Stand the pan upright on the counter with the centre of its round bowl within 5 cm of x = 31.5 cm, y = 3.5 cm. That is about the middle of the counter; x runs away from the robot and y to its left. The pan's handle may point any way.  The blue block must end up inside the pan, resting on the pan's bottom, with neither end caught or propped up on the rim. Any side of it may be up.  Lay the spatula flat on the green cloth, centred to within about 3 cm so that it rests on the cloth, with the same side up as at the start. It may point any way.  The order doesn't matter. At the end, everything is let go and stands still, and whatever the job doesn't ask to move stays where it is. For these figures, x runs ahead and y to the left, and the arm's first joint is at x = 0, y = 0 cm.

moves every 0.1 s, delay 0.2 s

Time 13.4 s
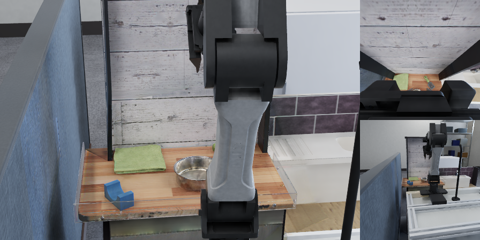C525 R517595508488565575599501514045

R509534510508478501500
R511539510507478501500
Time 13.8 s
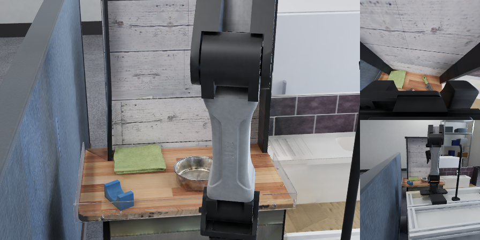C525 R523605510475560576595502530041

R510542506507478502500
R509538505507479501500
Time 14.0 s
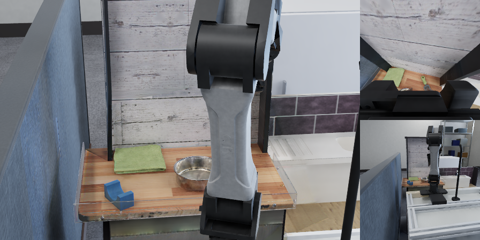C525 R526612511468559574593503538041

R506533503507481501500
R504528502506484501500
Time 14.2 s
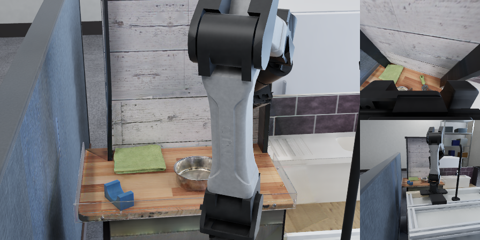C525 R528618512461557573589503545041

R503525500505487501500
R500519497503490501500
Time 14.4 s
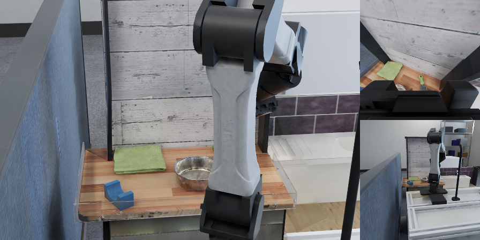C525 R530621513456554572585501552041

R500518496502492502500
R500517496501493502500
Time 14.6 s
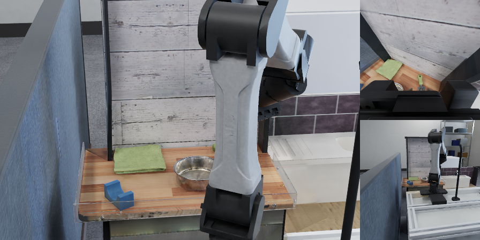C525 R531624513452552571583500556041

R501518496500494502500
R502518496499495502500
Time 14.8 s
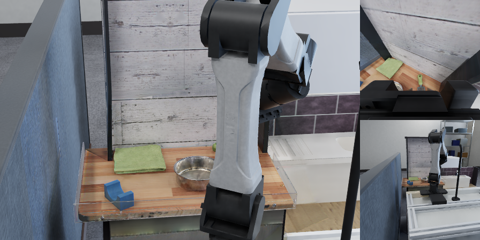C525 R531625514450551570581499559041

R502516497500495502500
R502515497500495502500
